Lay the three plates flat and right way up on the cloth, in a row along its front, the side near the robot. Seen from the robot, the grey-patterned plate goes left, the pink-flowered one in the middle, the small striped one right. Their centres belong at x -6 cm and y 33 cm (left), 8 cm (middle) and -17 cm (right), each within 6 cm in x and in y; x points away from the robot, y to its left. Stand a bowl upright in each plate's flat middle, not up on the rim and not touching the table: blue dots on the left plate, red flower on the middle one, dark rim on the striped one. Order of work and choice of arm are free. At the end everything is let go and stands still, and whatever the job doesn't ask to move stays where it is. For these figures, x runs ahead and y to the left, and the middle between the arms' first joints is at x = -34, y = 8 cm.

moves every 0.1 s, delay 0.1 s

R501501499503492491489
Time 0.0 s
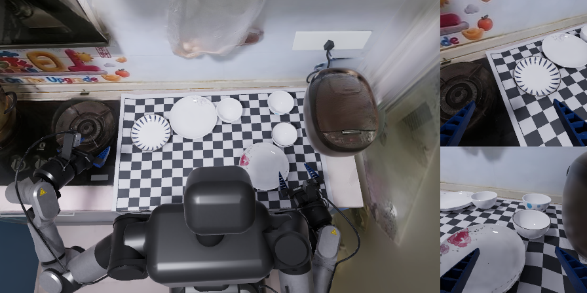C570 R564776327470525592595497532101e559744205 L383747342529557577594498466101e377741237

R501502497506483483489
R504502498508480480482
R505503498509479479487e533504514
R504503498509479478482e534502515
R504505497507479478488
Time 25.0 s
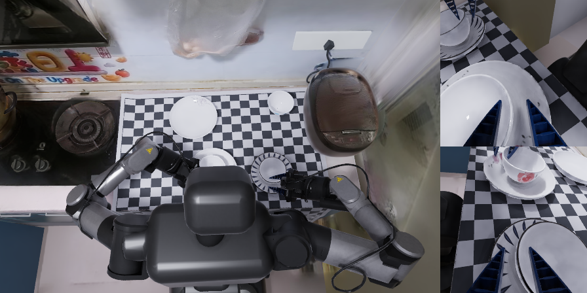C570 R544785315423560524512478597031e611707246 L480785316575560472454516413032e384743287

R513475510500507499500 L472477528514497503500
R508483533501514500500 L467489545522495506500e479470493
R504489552501519500500 L464499556529493508500e480474489
R500493563502521499500 L462506560532493509500
R498495566502521499500 L462510558531493509500
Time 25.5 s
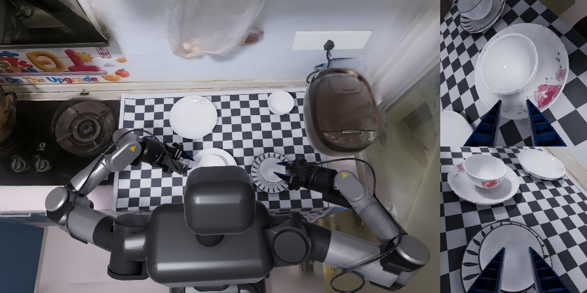C570 R548777335434560545539477589031e610700250 L463781338567574507458546422032e376733282

R497498565501522499505 L462515558530493509495
R498500565501522499505 L462517557530493509495
R497502563500521498500 L464517551528493508500
R501500572501523498500e463455601 L467517547525494507500e503522481
R492506574502522499500e449466606 L482511525513497503500e505518489
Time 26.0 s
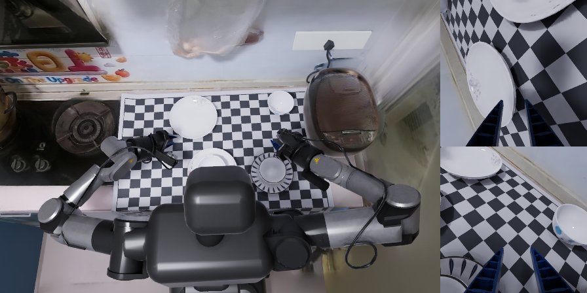C570 R549776369459559569573476564036e604688281 L443788366551568552454573449028e373734274

R492511566500520498500 L494504506503498500500
R498510560500520498500
R497505560501519498500
R497504534501510498500
R496499512
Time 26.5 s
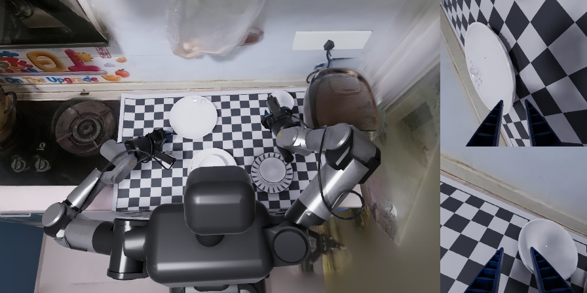C570 R545779397484559579589474537036e580680314 L442789368550567555455574450028e374738272

hold
hold
hold
L507509506
L513517513
L517521515
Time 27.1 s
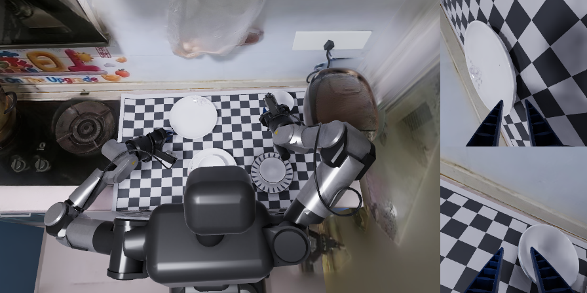C570 R545780397484559579589474537036e578680315 L444792370550567555455574450028e376740274

L517520515
L513516511
L509510508
L503504504500501500473
L502501501500501500473
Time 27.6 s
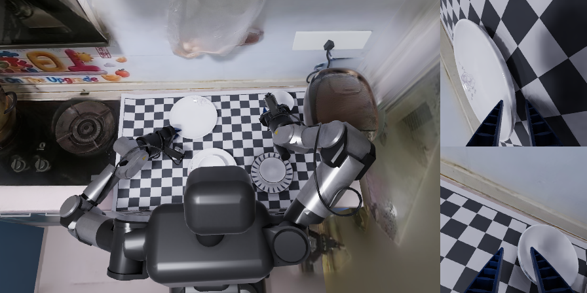C570 R545779397484559579589474537036e578680315 L449799375550567555455574451015e382746279

L500501500500500501485
L499500501500500501494
L500500501500500500494
L500500500500500500494
hold
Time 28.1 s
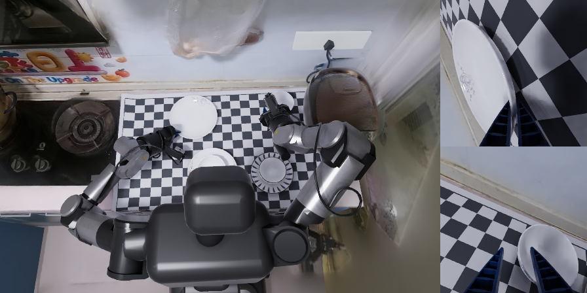C570 R546779397484559579589474537036e578682316 L449799375550567555455574450007e381746279

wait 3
R504510505 L498490499
R508520510 L497481498
R506528511 L485476492
R503528512 L474477486
R500521509 L459488474
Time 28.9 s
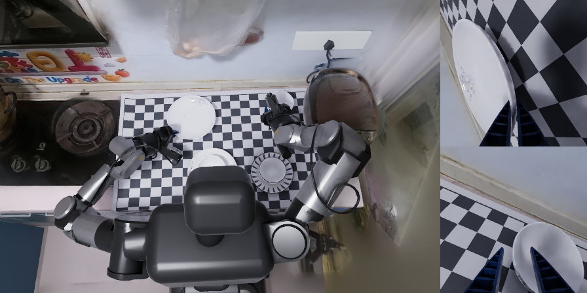C570 R548788402485559579589473537036e577687318 L444793371550568554455574450007e377739274

R500515505 L454494466
R499507502499500501464 L454499456
R499503500499500501464 L459498451
R499500500500500500477 L465499446
R499500500500500500493 L468500444e496464446
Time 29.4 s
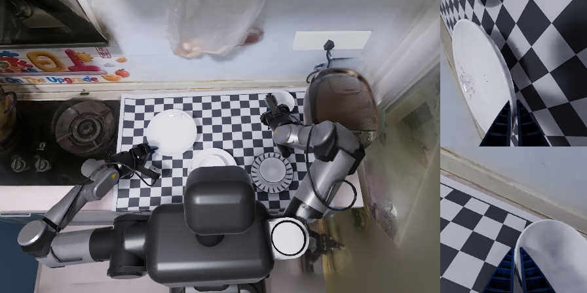C570 R548792404485560579589474537007e576692320 L424791348551567555454575451007e368722250

R499500500500500500493 L471501442e506481437
R499500500500500500493 L471500442
Re505503498 L472500443
Re505503498 L473500444
L478504457
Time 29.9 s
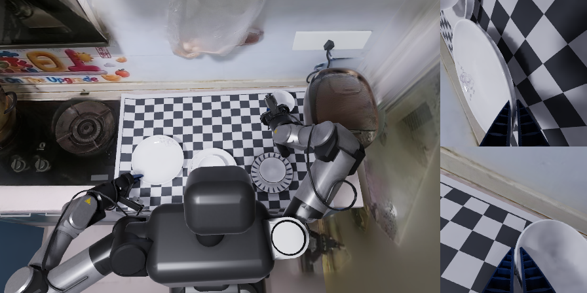C570 R548792404485560579589473537007e577692320 L412792317551567554453574451007e375716222

L483509469
L491514485
L497517495
L501513502e503515500
L501508503e503512500
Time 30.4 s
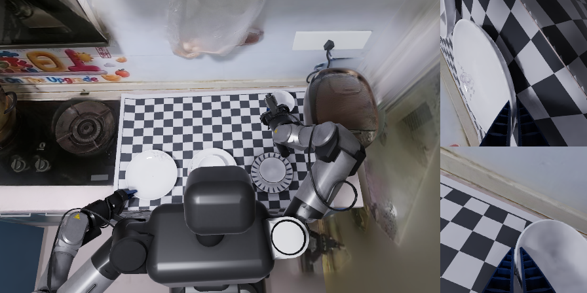C570 R548792404485560579589474537007e577692320 L408799309550568554454573450007e383720211

L502502503501500499520
L501501501501500500520
L500501500500500500516
hold
hold
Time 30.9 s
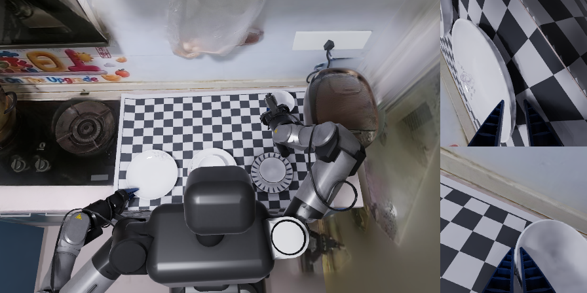C570 R548792404485560579589474537007e577692320 L408799309550567555455574451026e384722211

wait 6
R498491499500499500493
R497482498500498500493
R486476495501493500493
R476477489501488500493
R461484481500483500493
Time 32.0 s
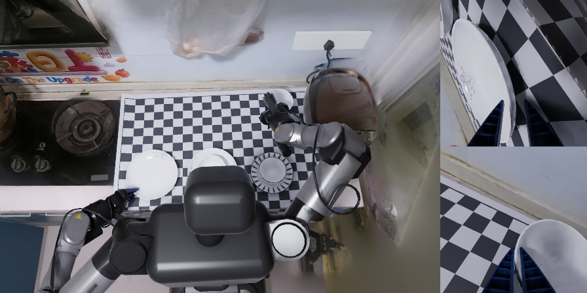C570 R542784400477560577585474546007e579688317 L408799309550567555455574451026e384722212

R451489476500480500493
R444493473500479501493
R445493473500479501493
R446494472500478500493
R446495472501478500493
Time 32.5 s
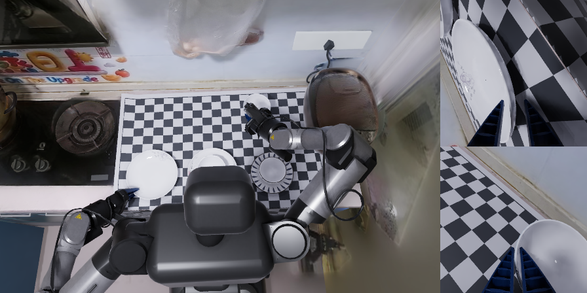C570 R516781386450560563562474574007e581686315 L408799309550567555455574451026e384722212

R447496474500479500493
R448498474500480500493
R454502477500482501493
R459507479500484501493
R475515487500490500493
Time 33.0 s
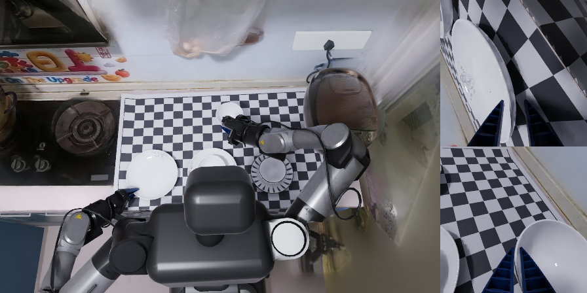C570 R492781372431559542533474591007e579691318 L408799309550567555455574451026e384722212

R486521493500495500493
R496525498
R498524500
R500517501
R500511500
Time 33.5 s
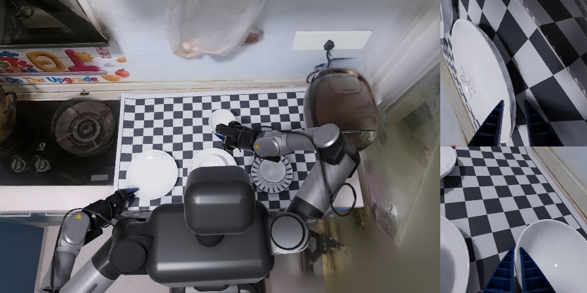C570 R489791370430560539529474592007e578699321 L408799309550567555455574451026e384722212

R500504501500500500525
R500502501500500500525
R501501500500500500520
hold
hold
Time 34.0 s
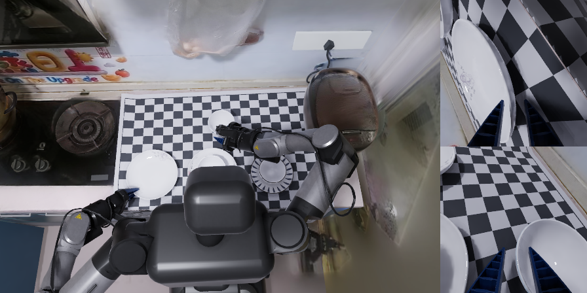C570 R489791370429559539529474592031e579699320 L408799309550567555455574451026e384721211

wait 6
R505487494 L492489491
R510474489 L484479483
R522465487 L487477488497498499500
R531463485 L495479496494497498500
R545467486 L517481514486497496500
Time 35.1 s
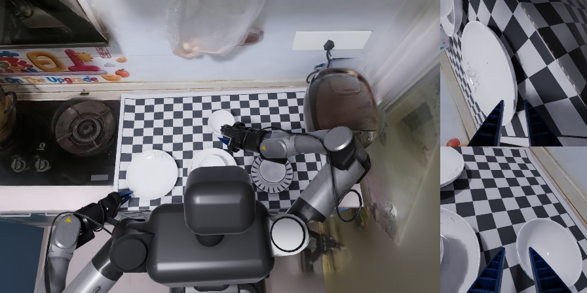C570 R498780365430560538529474592031e587694312 L405791305551568553458573446026e383715212

R548472488 L534485529479495493500
R537485494 L527490521488500496500
R540487492 L530492523487500496508
R551483487 L541491534479495493508
R565483486 L554488542482497494506e487458605
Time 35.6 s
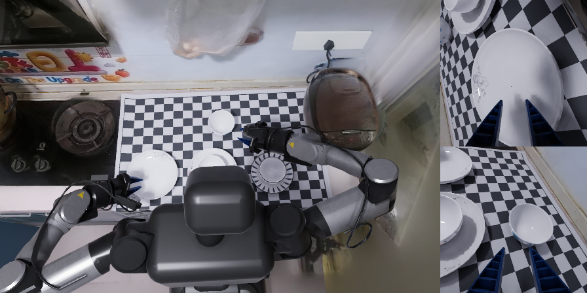C570 R519769360429559538527473592031e605694290 L421785320557575534474556421033e372699238

R566486487 L553492538485498496500e520430621
R566489486 L554493536487499496500
R566489487 L559499540485496497500e548457605
R561490488 L572501542486497497500e552479597
R557491489 L576501537488499497500e550496578
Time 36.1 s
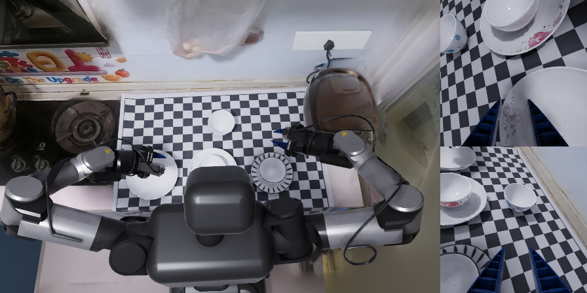C570 R551762354429559538528474592031e608686272 L446781340562576521483539409035e379681283

R533496494 L567500532492500497500
R513499500e502504495 L559498532494499497500
R500500500e502506497 L560498531495499498500
R498497503 L561498531496500498500
R498497502 L560498529496500498500
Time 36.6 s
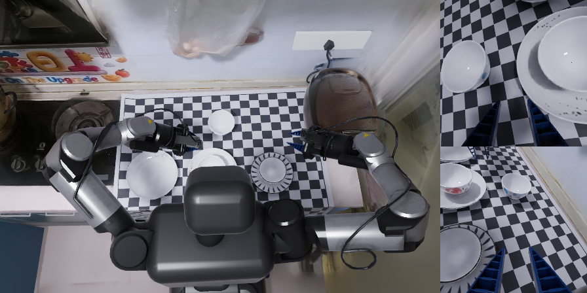C570 R559761353430559539529474592031e608684269 L478780358565575513487528405035e400682310

L558499529496499498500
L534500517
L511500505
hold
hold
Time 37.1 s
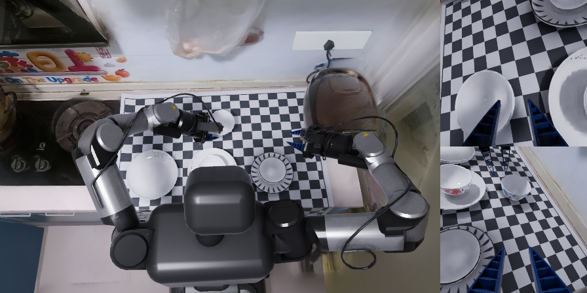C570 R559761353429559539529474592031e609684269 L492780366567574511488526404035e415686319

hold
L503511501
L508522503
L511527503
L511525504
L508518503
L507512501
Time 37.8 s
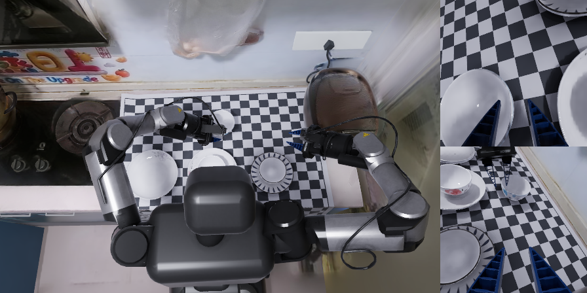C570 R559761353429559539529474592031e609684269 L496791368566574511488525404035e418693322

L504505501501500500465
L502502500501501500465e497505500
L501500500500501500479e496504500
L501500499499500500494
L500501499500500500494
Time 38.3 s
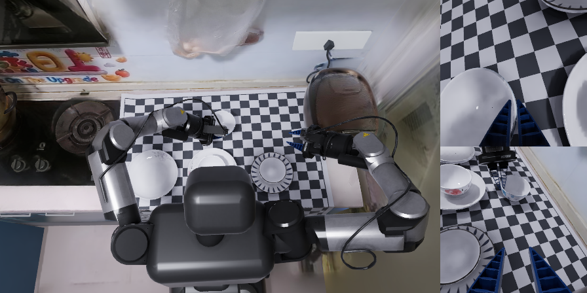C570 R559761353429559539529474592031e609684269 L497792369566574511488526404007e418696323

L500501499500500500494
hold
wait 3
L499489498
L497477497
L487468493
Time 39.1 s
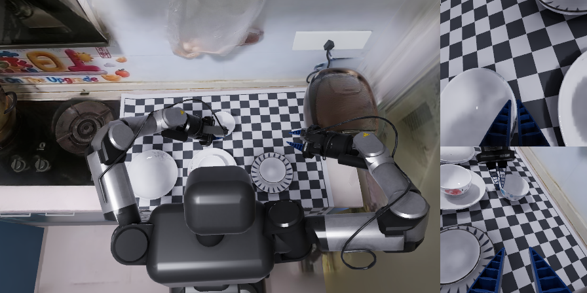C570 R559761353429559539529474592031e609684269 L496789367566574510487524404007e415693321

L477467487
L462477477
L454484471
L447493466e447490468
L447495465e448495463
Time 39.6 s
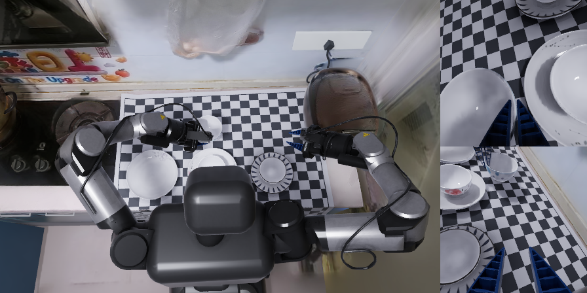C570 R559761353429559539529474592031e609684269 L477779353566575510487525404007e399682309

L447497464
L447498463
L447498464
L447498465
L447498465
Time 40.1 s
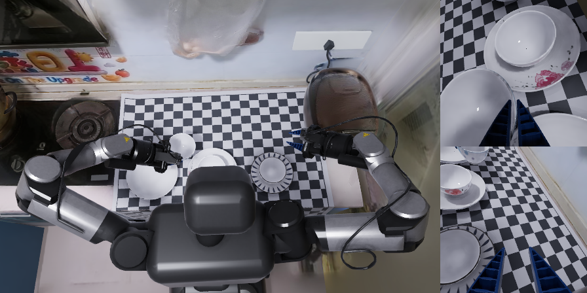C570 R559761353429559539529474592031e609684269 L450779332566574510487525404007e378682284

L448498465
L451500468
L454502470
L465509479
L475515486
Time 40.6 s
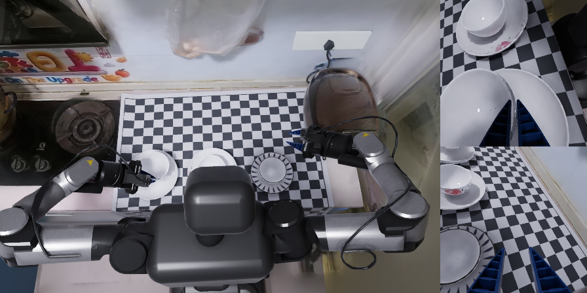C570 R559761353429559539529474592031e609684269 L427781315566574511487526404007e368689259

L488520493
L496523498
L499518500
L498512500
L499505501500500500526
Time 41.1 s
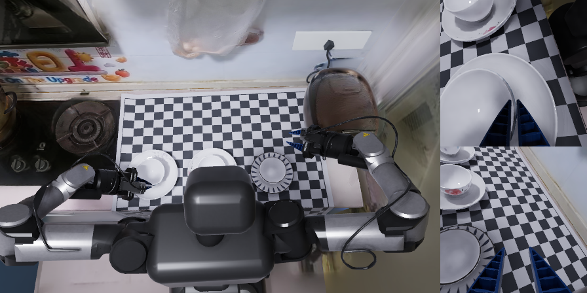C570 R559761353429559539529474592031e609684269 L425790313566574511487526404007e368689261

L499502500500500500526
L499501500500500500520
hold
hold
hold
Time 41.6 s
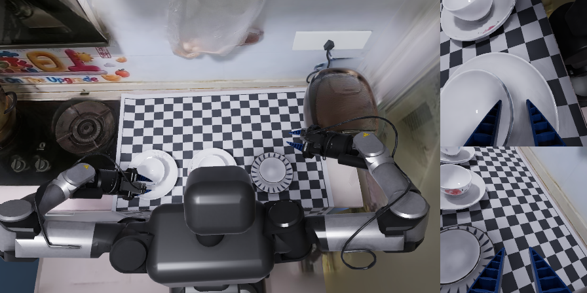C570 R559761353429559539529474592031e609684269 L424790313567574511487526404032e368689259

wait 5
L495489498
L491478496
L489465499
L487458497
L488463497
L492469499
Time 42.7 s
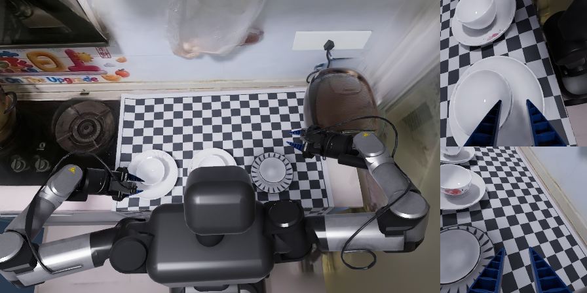C570 R559761353429559539529474592031e609684269 L419775310567574511488525404032e367695244

L496483500
L499494501
hold
hold
hold
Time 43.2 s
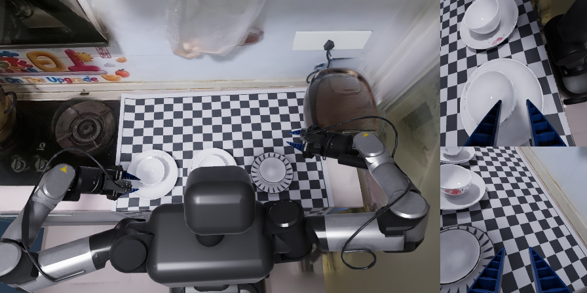C570 R559761353429559539529474592031e609684269 L418771310567574511488526404032e368696240

hold
hold
hold
hold
hold
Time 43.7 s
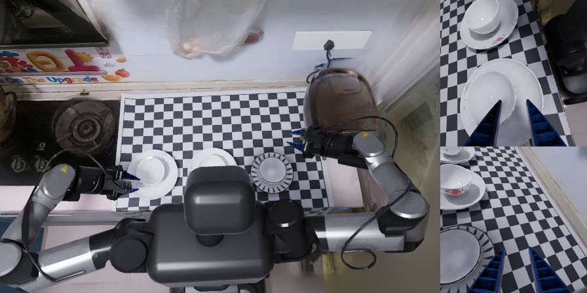C570 R559761353429559539529474592031e609684269 L418771310567574511487526404032e368696240

hold
hold
hold
hold
hold
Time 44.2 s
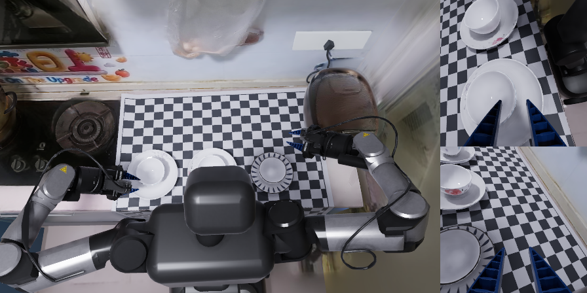C570 R559761353429559539529474592031e609684269 L418771310567574511487526404032e368696240

done
